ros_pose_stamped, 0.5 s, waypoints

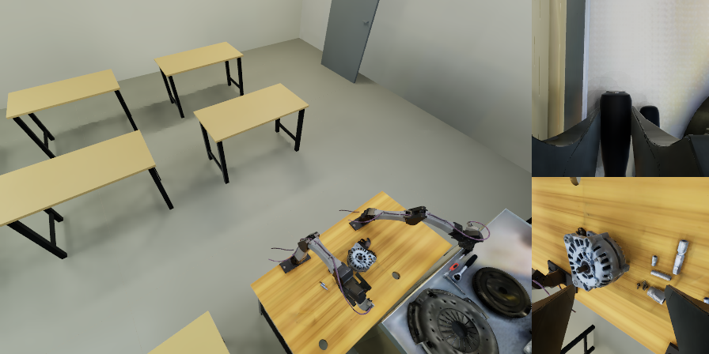R 345 -173 252, 30 62 -73, 12 -78 -61, 86. L 535 711 95, 32 72 -62, 84 8 54, 26. Camera 456 -805 1641, -56 33 -76, 50 86 0
right_pose: {position: {x: 0.3454, y: -0.1727, z: 0.2519}, orientation: {x: -0.929, y: -0.004, z: -0.164, w: 0.331}}
right_gripper: {position: 0.0865}
left_pose: {position: {x: 0.5348, y: 0.7115, z: 0.0945}, orientation: {x: -0.524, y: -0.730, z: -0.429, w: 0.086}}
left_gripper: {position: 0.0260}

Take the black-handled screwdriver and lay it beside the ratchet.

right_pose: {position: {x: 0.3453, y: -0.1724, z: 0.2518}, orientation: {x: -0.929, y: -0.004, z: -0.163, w: 0.331}}
right_gripper: {position: 0.0870}
left_pose: {position: {x: 0.5451, y: 0.7078, z: 0.0888}, orientation: {x: -0.522, y: -0.732, z: -0.430, w: 0.087}}
left_gripper: {position: 0.0000}
